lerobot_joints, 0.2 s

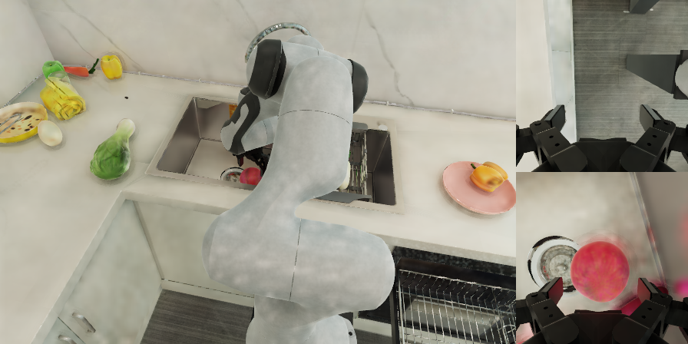R joints -89 62 16 -96 -31 153 13, 194 -846 87, 0 1 -100, -94 35 0, 85. L joints 0 -40 0 -153 -1 112 44, 329 249 542, -1 -1 -100, -100 -2 1, 85. Camera 4 -4 1006, 13 -67 -73, -98 -20 1
{"right_j1.pos": -88.8, "right_j2.pos": 61.7, "right_j3.pos": 15.9, "right_j4.pos": -95.8, "right_j5.pos": -31.3, "right_j6.pos": 152.6, "right_j7.pos": 12.6, "right_grip.pos": 100, "left_j1.pos": 0.1, "left_j2.pos": -40.1, "left_j3.pos": 0.0, "left_j4.pos": -152.7, "left_j5.pos": -0.6, "left_j6.pos": 111.6, "left_j7.pos": 44.2, "left_grip.pos": 100}

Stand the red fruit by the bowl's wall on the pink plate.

{"right_j1.pos": -88.4, "right_j2.pos": 63.1, "right_j3.pos": 15.5, "right_j4.pos": -94.7, "right_j5.pos": -31.5, "right_j6.pos": 153.1, "right_j7.pos": 12.7, "right_grip.pos": 100, "left_j1.pos": 0.1, "left_j2.pos": -40.1, "left_j3.pos": 0.0, "left_j4.pos": -152.7, "left_j5.pos": -0.6, "left_j6.pos": 111.6, "left_j7.pos": 44.2, "left_grip.pos": 100}
